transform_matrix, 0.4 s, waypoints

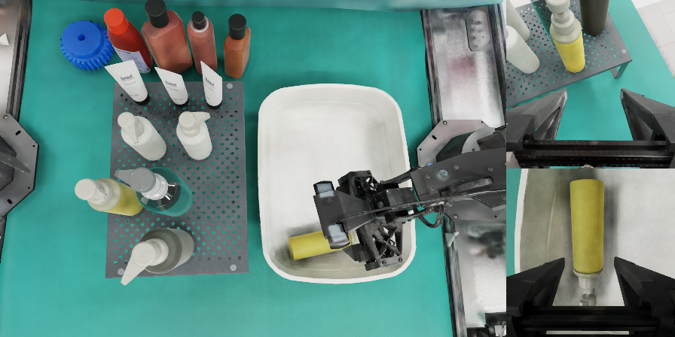R -124 -198 81, -24 24 -94, 96 18 -20, 54. L -78 262 278, -26 -69 -68, -94 34 1, 57. Camera -127 -8 691, 18 -5 -98, 0 -100 5
right matrix: -0.126 0.962 -0.244 -0.124 0.954 0.185 0.236 -0.198 0.273 -0.203 -0.940 0.081; gripper: 0.054
left matrix: -0.224 -0.939 -0.260 -0.078 -0.640 0.343 -0.687 0.262 0.735 0.012 -0.678 0.278; gripper: 0.057

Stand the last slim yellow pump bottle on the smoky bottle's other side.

right matrix: -0.136 0.960 -0.246 -0.126 0.955 0.193 0.226 -0.203 0.264 -0.204 -0.943 0.077; gripper: 0.055
